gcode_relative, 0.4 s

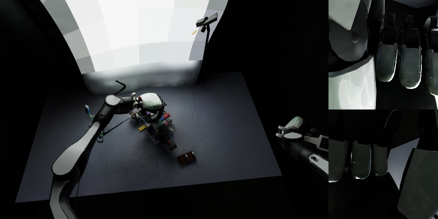R 264 -602 226, -49 -26 -83, -85 37 39, 29, tips 51 102 65, 57 51 71, 21 75 0, 32 74 -16, 44 72 -32. L 490 11 140, -65 -37 -67, 48 -88 2, 15, tips 37 -92 66, 39 -56 72, 15 -76 5, 31 -74 -7, 46 -73 -20. Camera 135 9 953, 45 -5 -89, -11 -99 0

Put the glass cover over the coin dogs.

T1 G91 G1 X0.0 Y0.0 Z0.0 A0.0 B0.0 C0.0 S33.6
T2 G91 G1 X0.4 Y0.1 Z-2.3 A-0.6 B1.4 C0.1 S0.0
